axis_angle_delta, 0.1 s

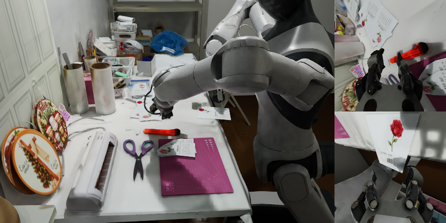R 218 -144 46, -18 51 -84, 4 -85 -52, 85. L 458 79 84, 24 -61 -76, -75 37 -54, 33. Camera 278 1025 631, 14 -86 -49, -99 -16 0

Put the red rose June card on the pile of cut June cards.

right position: -1.9 -1.1 0.1; rotation: 0.99 -0.06 -0.15 9.9; gripper: 6.9
left position: -1.2 -0.3 0.0; rotation: -0.14 -0.69 -0.71 9.1; gripper: 2.8
